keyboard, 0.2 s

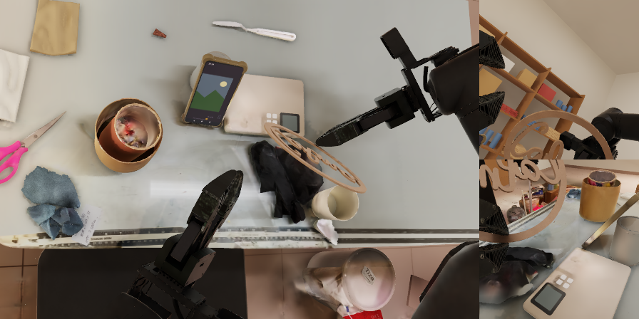R 429 753 176, -70 61 -38, 50 79 34, 11. L 209 622 89, 38 -39 84, 57 81 11, 32. Camera 866, 33 93 17, 94 -33 0

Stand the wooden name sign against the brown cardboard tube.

R> a20 r4 s9 k2 q1 j1 x11 L> d14 r3 s14 i4 e2 j2 x1
